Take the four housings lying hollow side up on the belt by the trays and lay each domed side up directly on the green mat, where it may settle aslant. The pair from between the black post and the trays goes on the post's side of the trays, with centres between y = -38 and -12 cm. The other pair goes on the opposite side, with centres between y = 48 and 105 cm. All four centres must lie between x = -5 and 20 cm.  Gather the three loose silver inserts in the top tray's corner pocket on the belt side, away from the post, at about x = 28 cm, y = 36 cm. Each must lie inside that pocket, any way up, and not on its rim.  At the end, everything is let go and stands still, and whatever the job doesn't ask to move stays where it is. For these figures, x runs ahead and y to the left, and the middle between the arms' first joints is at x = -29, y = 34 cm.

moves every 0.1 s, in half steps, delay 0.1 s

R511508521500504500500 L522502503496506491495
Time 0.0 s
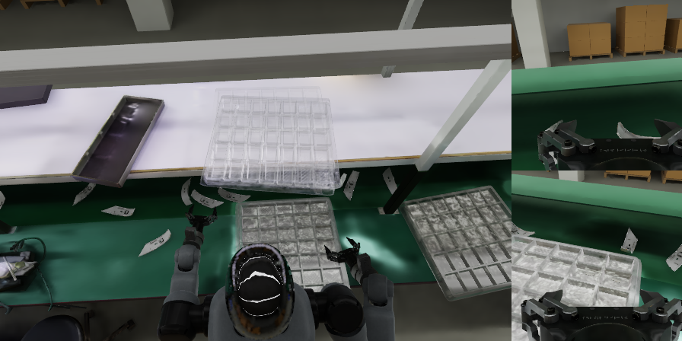C556 R578809368475555580595498531102e580774220 L432814416508529595600499492102e424804253

R520516544500510500500 L542506504492514482495
R534528577498516501493 L570506509486522472486e460500535
R543536598498518501493e555556586 L587512514482528465488e450498549
R548536611500520500490e554554596 L597512514483530461482
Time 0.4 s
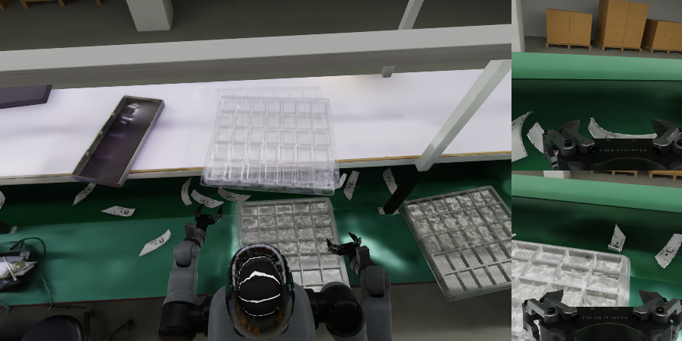C556 R584814379482556581598499522099e584782229 L444815417526533591596480480091e420805258

R547544607498520501493 L600518513481530460487
R546542611500522502491 L599518515479532460482e468498570
R551546608496520499494e579506604 L601516515480532458487e458494578
R547546609496520501492e561510610 L596524514479530460482
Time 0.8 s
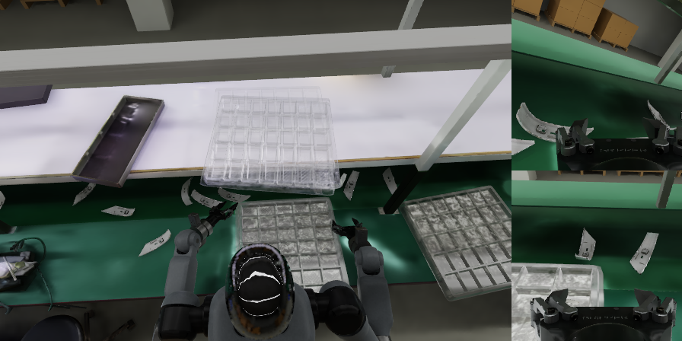C556 R595822402496556583600500505088e596789249 L467816419557531576578449463071e416805272

R553544610496520499494 L600526513477532459487
R548544611498522501492 L599522515477532459482e487490592
R552542612498522501494 L595524516479530460487e490484598
R551544610498522501492e497518617 L594530513479530462482
